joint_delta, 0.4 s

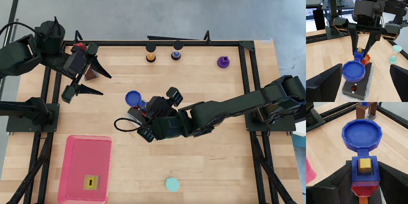R joints 17 103 89 -35 40 36, -17 15 223, 49 65 -59, 80 -60 0, 26. L joints 29 61 65 -38 44 25, 28 145 323, -33 -85 -41, -93 37 0, 55. Camera -226 -8 932, 31 0 -95, 0 -100 -1

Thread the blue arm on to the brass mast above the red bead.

R500500488512498496474 L500500500500500500501
